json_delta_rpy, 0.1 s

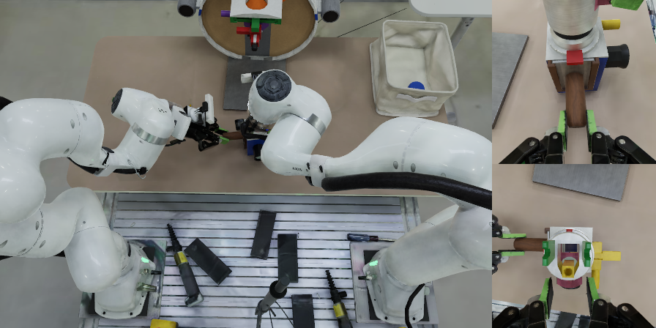R 322 5 165, 28 6 -96, 20 -98 -1, 41. L 351 109 70, 8 -74 -67, -99 -10 -1, 24. Camera -245 18 1165, 42 2 -91, 2 -100 -1

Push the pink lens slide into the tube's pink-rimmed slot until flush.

{"right": {"position": {"x": -4.8, "y": -0.4, "z": 0.2}, "grip": 0.48}, "left": {"grip": 0.00}}
